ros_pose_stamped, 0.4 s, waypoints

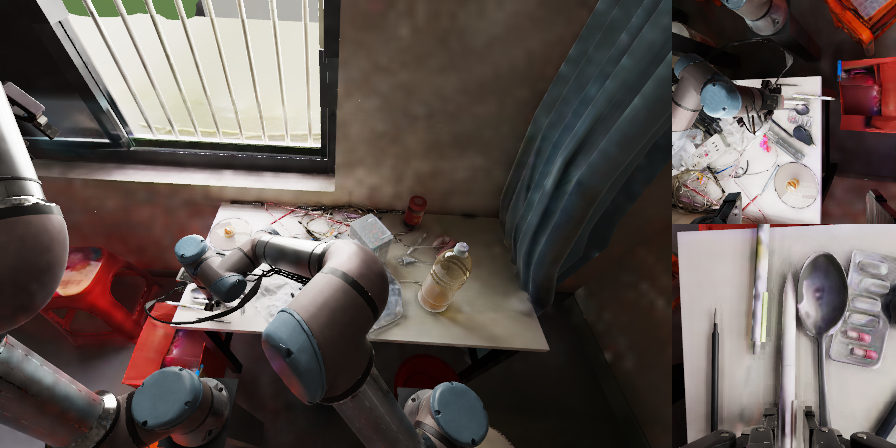R 305 328 24, 1 0 -100, 100 -9 1, 21. L 383 580 568, 5 -34 -94, 1 94 -34, 88. Camera -103 -30 938, 64 0 -77, 4 -100 3
right_pose: {position: {x: 0.3048, y: 0.3279, z: 0.0238}, orientation: {x: 0.737, y: 0.676, z: 0.002, w: 0.003}}
right_gripper: {position: 0.0213}
left_pose: {position: {x: 0.3830, y: 0.5802, z: 0.5675}, orientation: {x: 0.000, y: 0.985, z: -0.173, w: 0.026}}
left_gripper: {position: 0.0876}

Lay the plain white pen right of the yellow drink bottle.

right_pose: {position: {x: 0.3049, y: 0.3268, z: 0.0084}, orientation: {x: 0.737, y: 0.676, z: 0.000, w: 0.003}}
right_gripper: {position: 0.0215}
left_pose: {position: {x: 0.3830, y: 0.5802, z: 0.5676}, orientation: {x: 0.000, y: 0.985, z: -0.173, w: 0.026}}
